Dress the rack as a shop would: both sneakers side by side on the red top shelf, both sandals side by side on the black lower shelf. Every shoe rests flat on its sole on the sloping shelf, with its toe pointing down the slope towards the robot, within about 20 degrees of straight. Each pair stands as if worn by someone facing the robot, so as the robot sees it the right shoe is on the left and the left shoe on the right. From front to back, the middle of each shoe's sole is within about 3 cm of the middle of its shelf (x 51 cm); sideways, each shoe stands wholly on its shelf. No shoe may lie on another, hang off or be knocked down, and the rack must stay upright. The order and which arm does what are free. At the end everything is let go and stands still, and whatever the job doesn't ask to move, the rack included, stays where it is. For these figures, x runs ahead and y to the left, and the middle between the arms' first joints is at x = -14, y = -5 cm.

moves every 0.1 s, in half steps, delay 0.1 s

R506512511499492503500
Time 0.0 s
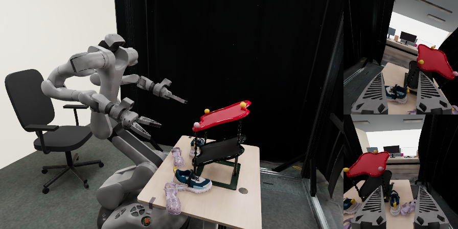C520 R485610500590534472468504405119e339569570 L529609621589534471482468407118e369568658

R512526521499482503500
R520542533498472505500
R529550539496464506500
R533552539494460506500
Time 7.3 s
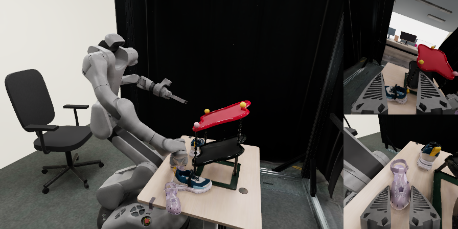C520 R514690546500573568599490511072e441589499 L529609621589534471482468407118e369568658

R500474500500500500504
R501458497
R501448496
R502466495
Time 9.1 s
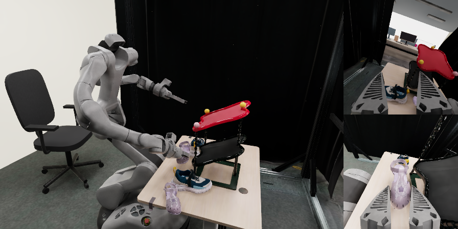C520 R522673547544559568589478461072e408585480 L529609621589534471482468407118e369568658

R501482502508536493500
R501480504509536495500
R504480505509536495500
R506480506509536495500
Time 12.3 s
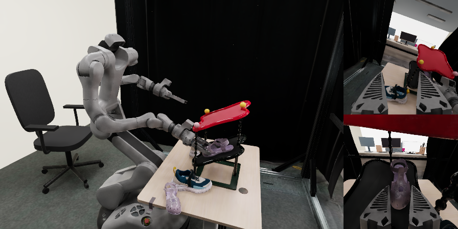C520 R560653530585537463461497408071e406610541 L529609621589534471482468407118e369568658

hold
Re500498513
Re500498513
R499504503
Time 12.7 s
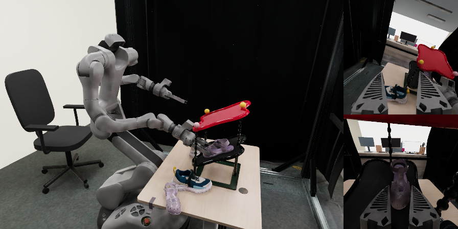C520 R561654529585536462461497408071e407610543 L529609621589534471482468407118e369568658

hold
hold
hold
hold
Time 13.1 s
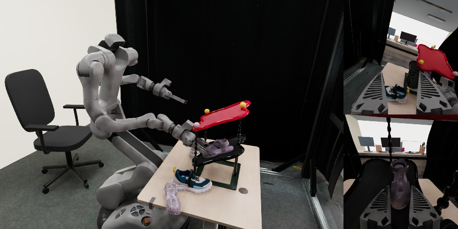C520 R561654529585537462461497408071e407610543 L529609621589534471482468407118e369568658

hold
hold
hold
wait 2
R500500500500502500514
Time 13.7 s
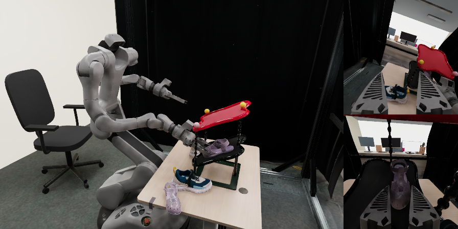C520 R561654530585536463461497408071e407610543 L529609621589534471482468407118e369568658

R500500500500502500514
R500498500500502500510
hold
hold
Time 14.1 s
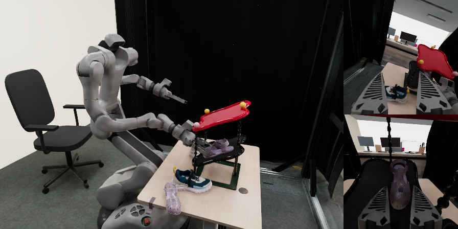C520 R561654530585537462460497408083e406610544 L529609621589534471482468407118e369568658

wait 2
R479496512501496502500
R458492526499492503500
R437504537497486510500
R429516538495482515500e432500493
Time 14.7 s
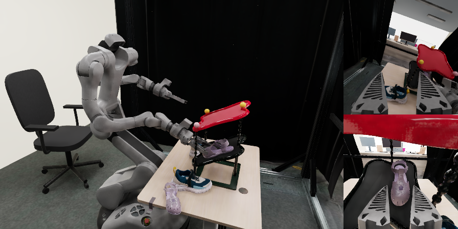C520 R556652532586537464463496407083e402610543 L529609621589534471482468407118e369568658

R436520534495480515500e439498494
R432526524493478517500
R426526520490472519500
R448520510492480513500
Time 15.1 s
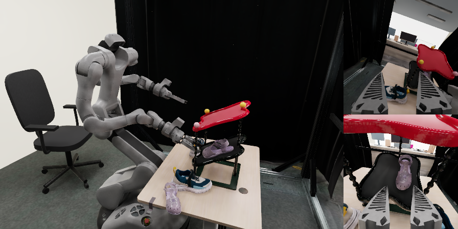C520 R544655538586544475478488403083e391610539 L529609621589534471482468407118e369568658

R452520502492480513500
R446520502491472516500
R437524491487466517506
R440524481485466518506
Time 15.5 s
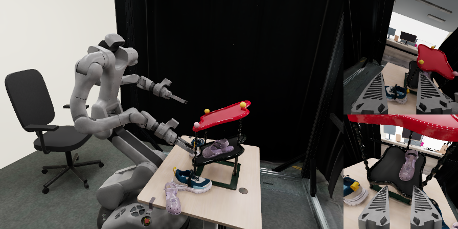C520 R534658539585551488497481402084e384608526 L529609621589534471482468407118e369568658

R446522473485466518507
R448518468487464517500
R455512457485464516505
R457512452484466514500
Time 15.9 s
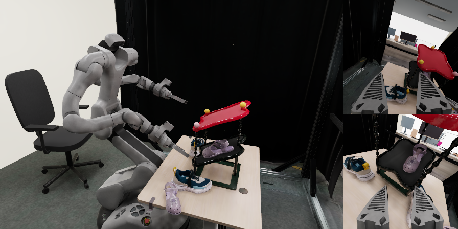C520 R523662534579561503524474406091e380601507 L529609621589534471482468407118e369568658

R462512446484466514505
R465508444484464514500
R472504438483464512505
R473506431483466512500e507428430
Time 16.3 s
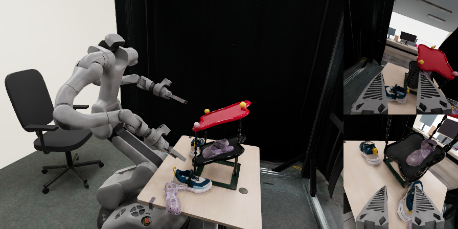C520 R515664525570570515549468419096e380589488 L529609621589534471482468407118e369568658

R476506426483466512505e510434444
R476506428484466514500
R481504424484468514500
R485504422484468514500
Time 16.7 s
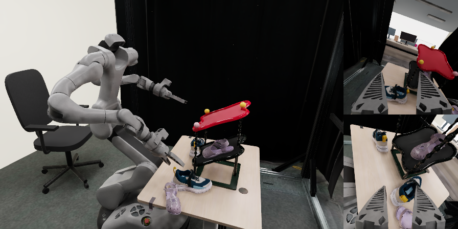C520 R510666511558578523570467437100e383576476 L529609621589534471482468407118e369568658

R488504424484468514500
R492500424482468515500e529500492
R493498428482468515500e534514501
R494500436485470516500
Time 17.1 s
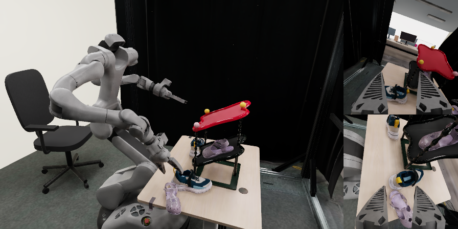C520 R506668496543587524586469459100e389572472 L529609621589534471482468407118e369568658

R498502439485470516500
R505498437484470514500
R509496437484470514500
R510496444484472514500
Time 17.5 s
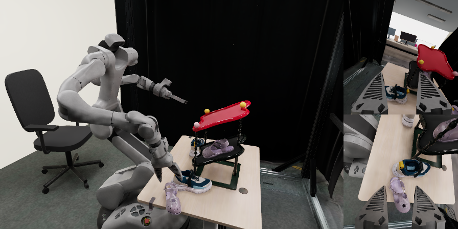C520 R504670482526594521596478482100e398575472 L529609621589534471482468407118e369568658

R512492468490482508500
R512494474493484505500
R501502472492484507500
R503500471492486507500
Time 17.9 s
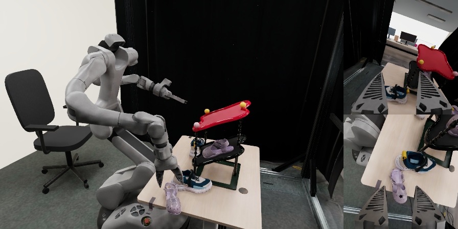C520 R504669474516597516599484497100e406576472 L529609621589534471482468407118e369568658

R505498479494488506500e531484493
R504498488497492503500e521478488
R513488483496494499500
R505494485496494501500
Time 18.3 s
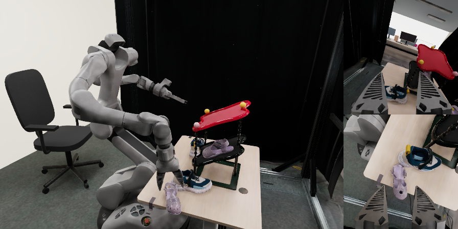C520 R505670470512598513599488505100e411574472 L529609621589534471482468407118e369568658

R500500489497494503500
R499502492497494503500
R499502492497494503500e514482491
R499502492499494503500e515478488
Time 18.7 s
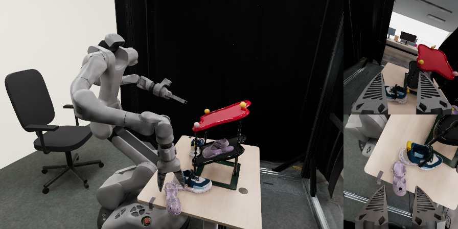C520 R505670468509599511599490509100e414573472 L529609621589534471482468407118e369568658

R512488485498496501500
R506492494
hold
R496502501
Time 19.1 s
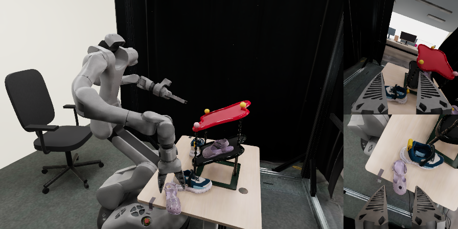C520 R506670466508599510599491511100e416571471 L529609621589534471482468407118e369568658

R496502501
R496502501
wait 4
R503522503
R508544504
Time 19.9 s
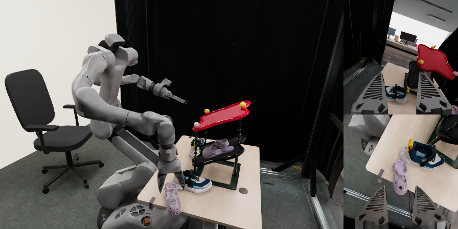C520 R505670466507599510599491511100e416572471 L529609621589534471482468407118e369568658

R509562507
R505572509
R501564510
R501552508e514510510
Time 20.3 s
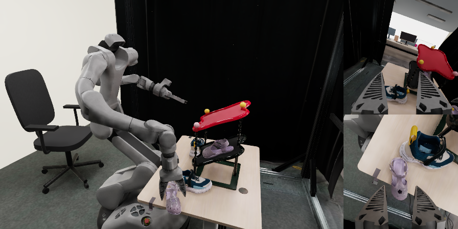C520 R507682466508599510599491511100e420576474 L529609621589534471482468407118e369568658

R500540506e513504506
R511524500
R509512501501500497494
R503504501501498497494
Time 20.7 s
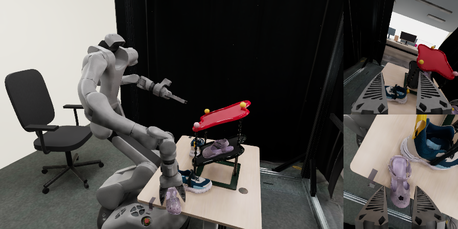C520 R507689467507599510599492511099e422577476 L529609621589534471482468407118e369568658

R503500501500500500488
R500500500500500500488
R502500499500500500488
R501500497500500500488
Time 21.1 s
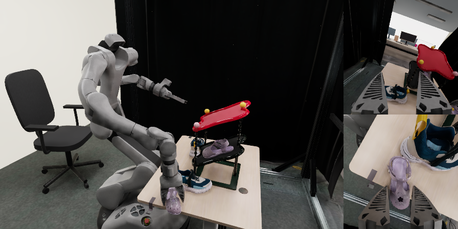C520 R507690468507599511599491512081e422577476 L529609621589534471482468407118e369568658

R500500500500500500488
R500500500500500500488
R500500500500500500488
R500500500500500500494
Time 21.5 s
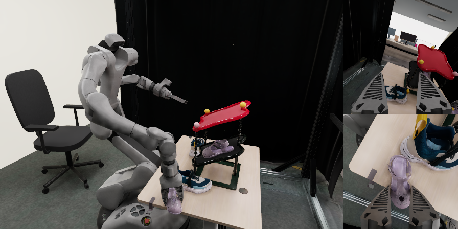C520 R507690468508599510599491512069e422577476 L529609621589534471482468407118e369568658

R500500500500500500494
R500488500500500500494
R500476500500500500504
R502456499
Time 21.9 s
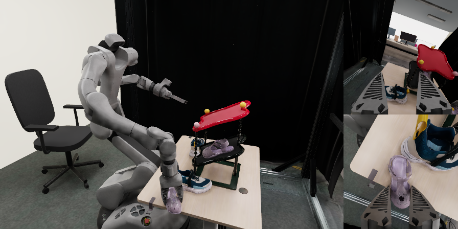C520 R506689468507599510599492513069e422577476 L529609621589534471482468407118e369568658

R506442498
R506460498
R505484496
R504496499
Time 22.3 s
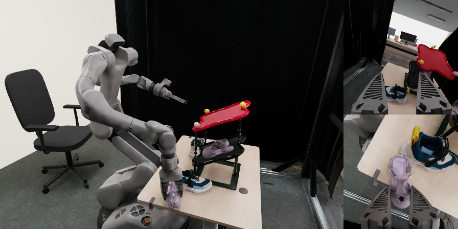C520 R506682468507599510599492513069e420574473 L529609621589534471482468407118e369568658

R504496501
R504496501
R504496501
R503496501
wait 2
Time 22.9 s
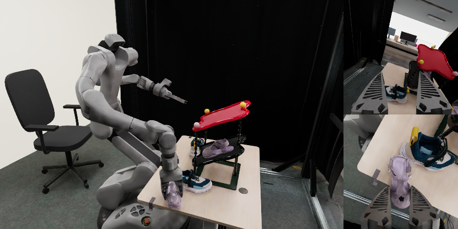C520 R507681467507599510599491512069e419574473 L529609621589534471482468407118e369568658

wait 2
R476494517503508501500
R452486532503516501500
R455494522501512504500
R451500524501514504500
R447496536503520503500
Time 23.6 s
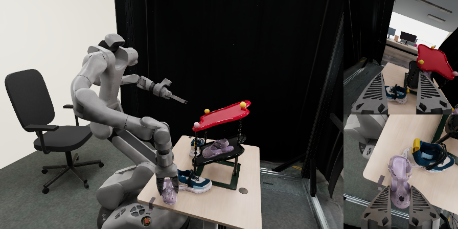C520 R501679472508599512600492504069e412572471 L529609621589534471482468407118e369568658

R441498538501520504500
R449506542499524504500
R454512555499530503500
R466514542499522503500
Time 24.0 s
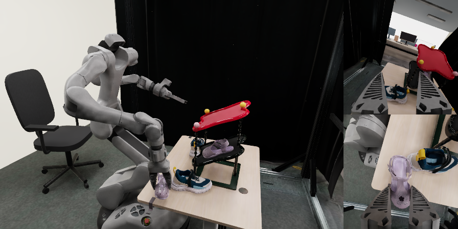C520 R492678481508599511599493487069e404570469 L529609621589534471482468407118e369568658

R471518544499522503500
R480522556496528501500
R482520555498522501500
R484520557499522498500
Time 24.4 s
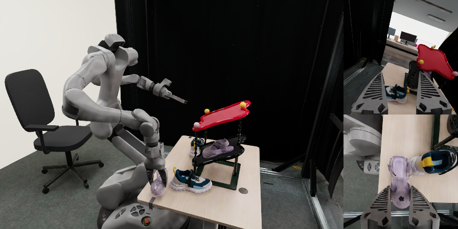C520 R487681490509599508595494470069e401573471 L529609621589534471482468407118e369568658

R484524563497526499500
R485522565498522501500
R488520557499516498500
R492520543499512498500
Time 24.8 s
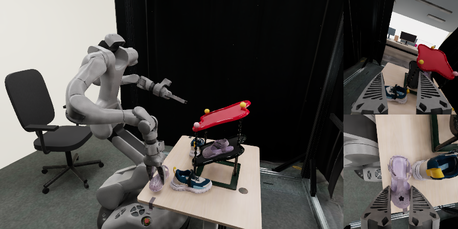C520 R485684501511599505589492455069e402579475 L529609621589534471482468407118e369568658

R491520535500510500500
R497520520
R496522514
R497516503497500499514
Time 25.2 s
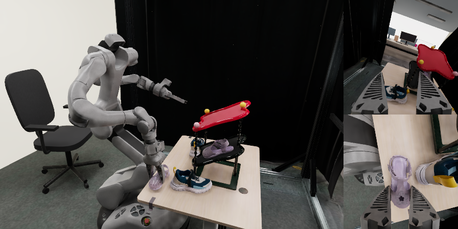C520 R484688507512599504586492450069e402583478 L529609621589534471482468407118e369568658

R496508501498500501514
R496504499500500500511
hold
hold
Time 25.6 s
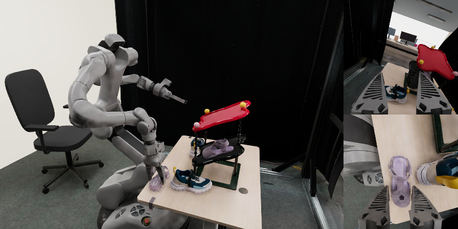C520 R484689507512599504586491450081e402584479 L529609621589534471482468407118e369568658

R499502504
hold
R501504502510498499521
R502506499520498497521
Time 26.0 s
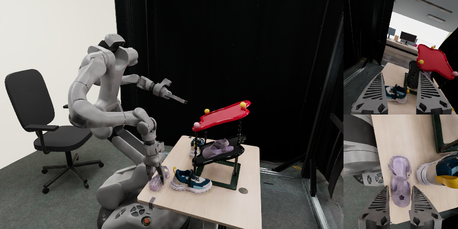C520 R484689508513599505586492450086e401584478 L529609621589534471482468407118e369568658

R500508489528498496512
R494508489533496497500
R490506484535496496500
R488504485534498494500
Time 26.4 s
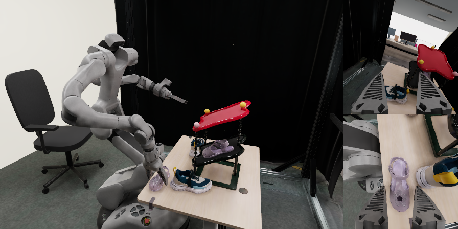C520 R485689508515595527587500451101e396580476 L529609621589534471482468407118e369568658

R489502487535498492500
R490502489535498492500
R492502488535498490500e494526519
R495500493534500488500e504540528
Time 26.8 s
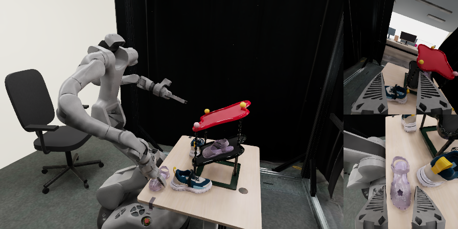C520 R484690506520584550589506454101e392578475 L529609621589534471482468407118e369568658

R489504504530500489500
R494500506526500491500
R501498502515500495494
R506498500505500496494
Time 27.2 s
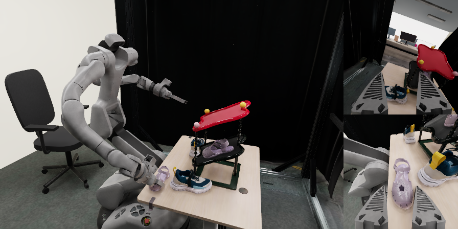C520 R482690506524572565589510456100e394585480 L529609621589534471482468407118e369568658

R506496500501500497488
R504498499500500500488
R502498499500500500488
R502500499500500500488
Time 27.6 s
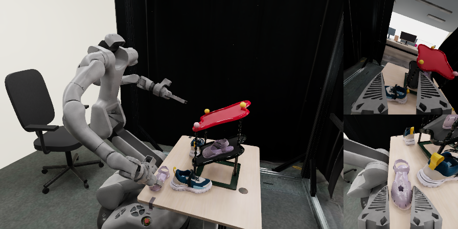C520 R482690506525571566589509456082e395586481 L529609621589534471482468407118e369568658

R500500500500500500488
R500500500500500500488
R500500500500500500488
R500500500500500500494
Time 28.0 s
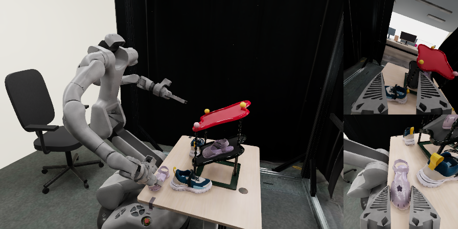C520 R482690506525571566589509456073e395586481 L529609621589534471482468407118e369568658

R500500500500500500494
R500488500500500500494
R500474500500500500504
R499458498
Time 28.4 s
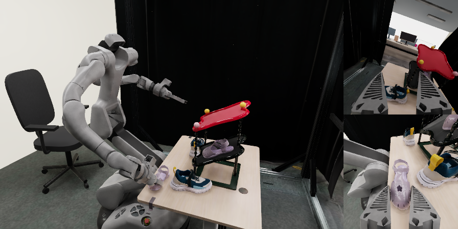C520 R482688506525571566590509456072e394585480 L529609621589534471482468407118e369568658

R499450496
R499468496
R497490497
hold
